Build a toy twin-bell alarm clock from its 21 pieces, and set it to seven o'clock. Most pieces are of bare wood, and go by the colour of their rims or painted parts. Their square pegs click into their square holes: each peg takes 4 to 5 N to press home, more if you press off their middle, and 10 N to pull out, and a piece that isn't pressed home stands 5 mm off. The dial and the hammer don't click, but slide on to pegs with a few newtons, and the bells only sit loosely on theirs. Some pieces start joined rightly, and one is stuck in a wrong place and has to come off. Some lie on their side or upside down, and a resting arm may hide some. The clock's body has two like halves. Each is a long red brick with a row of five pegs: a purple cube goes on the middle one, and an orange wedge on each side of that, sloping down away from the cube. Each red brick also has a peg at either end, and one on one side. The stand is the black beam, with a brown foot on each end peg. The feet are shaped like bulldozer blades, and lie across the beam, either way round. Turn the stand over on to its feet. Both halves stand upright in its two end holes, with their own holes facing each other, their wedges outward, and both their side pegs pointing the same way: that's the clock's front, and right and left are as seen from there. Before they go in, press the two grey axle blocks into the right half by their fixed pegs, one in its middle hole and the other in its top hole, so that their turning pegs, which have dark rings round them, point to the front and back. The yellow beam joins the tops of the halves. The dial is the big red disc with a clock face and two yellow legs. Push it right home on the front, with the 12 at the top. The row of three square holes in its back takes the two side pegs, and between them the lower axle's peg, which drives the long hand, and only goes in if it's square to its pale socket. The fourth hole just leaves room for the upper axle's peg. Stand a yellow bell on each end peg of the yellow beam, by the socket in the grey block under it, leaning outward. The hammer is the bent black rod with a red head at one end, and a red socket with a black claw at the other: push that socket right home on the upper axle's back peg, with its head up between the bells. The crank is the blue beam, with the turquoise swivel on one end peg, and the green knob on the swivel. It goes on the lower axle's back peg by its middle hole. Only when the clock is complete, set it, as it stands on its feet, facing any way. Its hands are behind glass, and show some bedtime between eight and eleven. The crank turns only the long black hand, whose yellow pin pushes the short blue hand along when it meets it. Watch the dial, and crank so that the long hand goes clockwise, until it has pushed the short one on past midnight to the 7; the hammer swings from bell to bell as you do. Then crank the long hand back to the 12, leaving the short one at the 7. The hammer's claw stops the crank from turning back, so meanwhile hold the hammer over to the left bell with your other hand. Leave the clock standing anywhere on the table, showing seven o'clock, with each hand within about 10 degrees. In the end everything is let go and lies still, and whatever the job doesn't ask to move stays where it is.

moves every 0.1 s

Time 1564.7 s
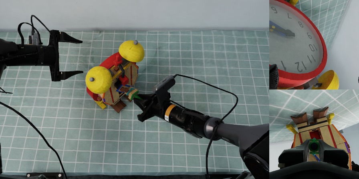C566 R505690327429549551432472432016 L462657348575558532501451587084

R506492507
R506491506
R505489506
R506488507
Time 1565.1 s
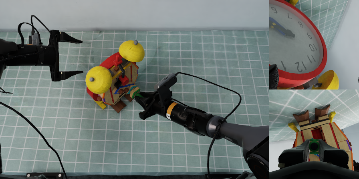C566 R506688328430549551432472433016 L462657348575558532501451587084

R504489506
R503488505
R503487504
R503485504
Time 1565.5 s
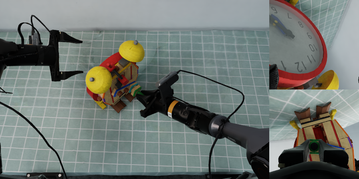C566 R507686329430550551431472433016 L462657348575558532501451587084

R502487503
R501488502
R500488501
R500490501
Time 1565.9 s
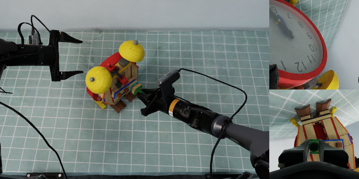C566 R508684329430550552431472434016 L462657348575558532501451587084

R499492501
R499493501
R499493501
R499493501
R499494501
R499493501
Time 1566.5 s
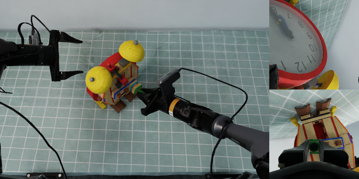C566 R508684329430550552431472434016 L462657348575558532501451587084

R499494501
R499495501
R499495500
R499495500
R499495500
R499495501
R499496501
R499496501
R499497500
R499497500
R499497500
R499497501
R499497501
R499497500
R499497500
R499497501
R499497501
R499497501
R499496499
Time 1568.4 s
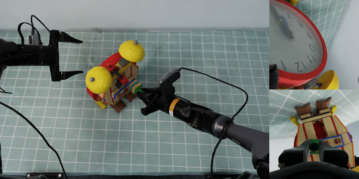C566 R508683329430549552431472434016 L462657348575558532501451587084

R499496498500500500500
R499493498
R499491499
R499492498
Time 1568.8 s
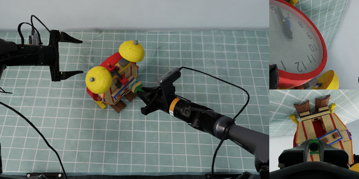C566 R508681329430549553431472434016 L462657348575558532501451587084

R499493498
R499496499
hold
hold
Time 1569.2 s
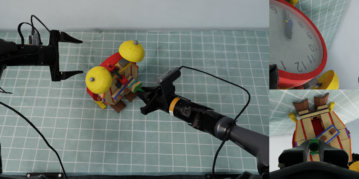C566 R508680329430549553431472434016 L462657348575558532501451587084

hold
L502498499503503502460
L503496498505505504460
L506492496510509508462
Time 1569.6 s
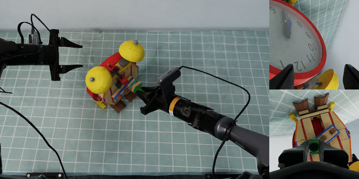C566 R508680329430549553430472434016 L462656349574558532503448586045

L509489494514513512481
L512486491519518516493
L513484488522521519500
L513483487524523521500
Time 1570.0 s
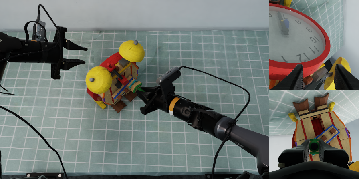C566 R508679329430549553430472434016 L467650346571563532527434570032

L513482487525523522500
L512483486526523522500
L511484486526524521500
L509485488526523521500
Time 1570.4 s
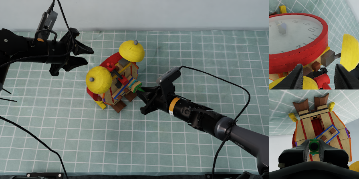C566 R508679329430549553430472434016 L472643341565568533557427538032

L508485489526523521500
L507486490526523521500
L506487490527523521500
L506489491527523521500
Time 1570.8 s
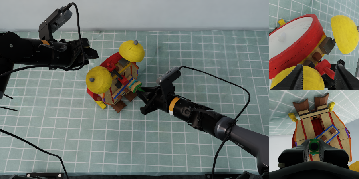C566 R508679329430549553430472434016 L475638337560572536577436500032

L506490491527523521500
L506493492527523521500
L505495493526524521500
L505500493525524521500
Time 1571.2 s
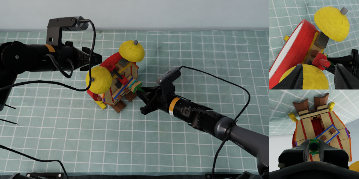C566 R508679329430549553430472434016 L478634334556572542583459462032

L505505493524524522500
L505508494522522520500
L505509496519520518500
L505510499515516515500
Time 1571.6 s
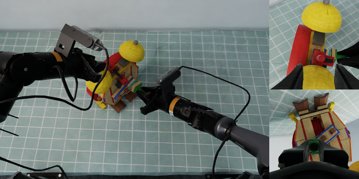C566 R508679329430549553430472434016 L481635331553572546575486435032

L505511500513513512500
L504512503509508508500
L504513505505505506500
L502510505503502504500
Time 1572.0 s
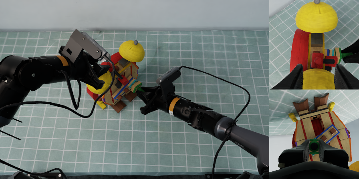C566 R508679329430549553430472434016 L483637331552571547568498427032

L500508504
L499509503
L499509503
L499509502
L499508503
L498508503
L498508503
L499508503
L498508503
L498508503
L498508503
L498508503
L498508503
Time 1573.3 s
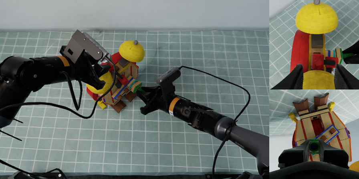C566 R508679329430549553430472434016 L483637331552571548568499427032

L499507502
L499506502
L500504501
L501502501
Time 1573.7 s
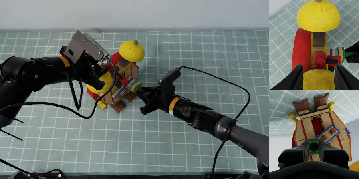C566 R507679329430549553430472434016 L483638332551571548568500427032

L501502501
L501502501
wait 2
L503503501499500500490
L504505502499500500490
L505506503500500500495
L506507503
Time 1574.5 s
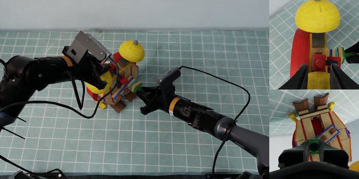C566 R507679329430549553430472434016 L484640332551572548568501427023

L504506502
L503506502
L503506503
L504507504
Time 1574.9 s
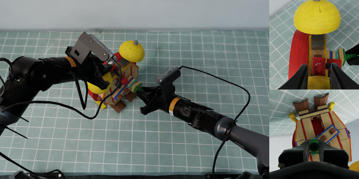C566 R507679329430549553430472434016 L485641333551571548568501426023

L504507504
L504507504
L504507504
L504506503
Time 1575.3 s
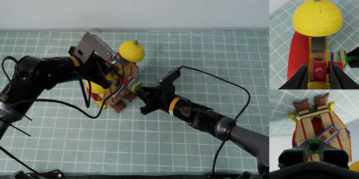C566 R507679329430549553430472434016 L487643335551572548568501427023

L503505502
L503504502
L502503501
L501502500
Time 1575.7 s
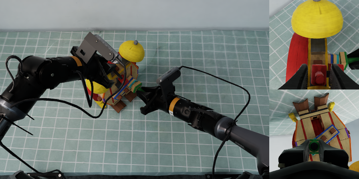C566 R507679329430549553430472434016 L488644335551572548568501426023

hold
hold
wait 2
L500501500499499500495
L500501500499499500495
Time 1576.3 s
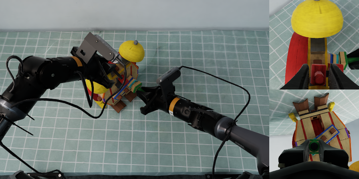C566 R507679329430549553430472434016 L488645335551572548568500427019

L500501500500500500495
L500500500500500500495
L500500500500500500495
L500500500500500500495
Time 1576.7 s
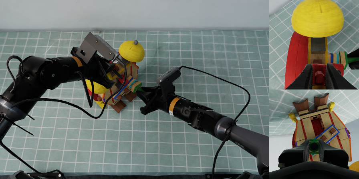C566 R507679329430549553430472434016 L488645335550572548569500427013

L500500500500500500495
L500500500500500500495
L500500500500500500495
L500500500500500500495
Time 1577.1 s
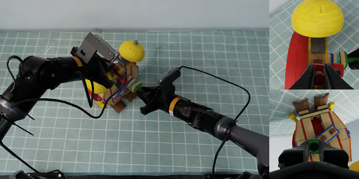C566 R507679329430549553430472434016 L488645335550572548569500427009

L500500500500500500495
L500500500500500500509
hold
hold
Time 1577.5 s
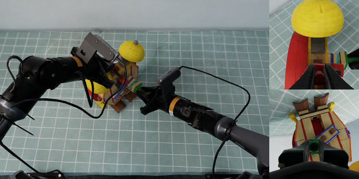C566 R507679329430549553430472434016 L488645335550572548569500427009

hold
L503499503499500501500
L506498505498500503500
L510497509496500504500
L512498511494500505500
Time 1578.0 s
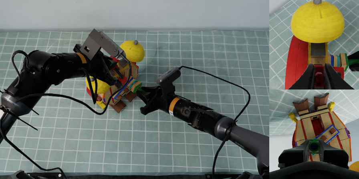C566 R507679329430549553430472434016 L490644337548575546568501427009

L509498509496500504500
L508499508496500504500
L508500507496500504500
L508500507496500503500
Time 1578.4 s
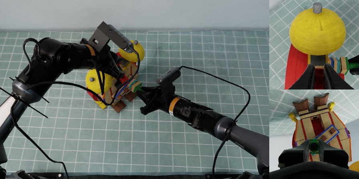C566 R507679329430549553430472434016 L493644340545579543569501427009

L506500506497500503500
L505500505497500503500
L506501505497500503500
L505501505497500502500
